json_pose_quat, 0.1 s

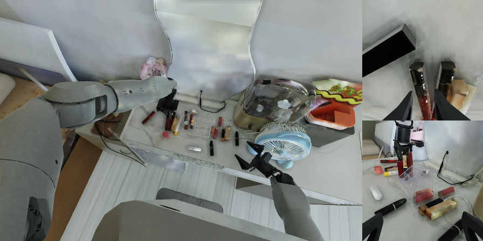R 429 -157 95, 49 87 -6, 87 -49 0, 89. L 545 252 37, -18 -1 -98, 5 -100 0, 25. Base. Head 15 66. Camera 142 72 931, 39 10 -92, 26 -96 0
{"right": {"position": [0.429, -0.157, 0.095], "rotation": [0.345, -0.627, -0.368, -0.593], "gripper": 0.089}, "left": {"position": [0.545, 0.252, 0.037], "rotation": [0.004, 0.996, 0.025, -0.089], "gripper": 0.025}, "base": [0.000, 0.000, 0.000], "head": [0.266, 1.153]}

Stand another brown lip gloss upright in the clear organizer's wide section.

{"right": {"rotation": [0.344, -0.628, -0.368, -0.593]}, "left": {"position": [0.546, 0.252, 0.035], "rotation": [0.005, 0.996, 0.039, -0.085], "gripper": 0.032}}
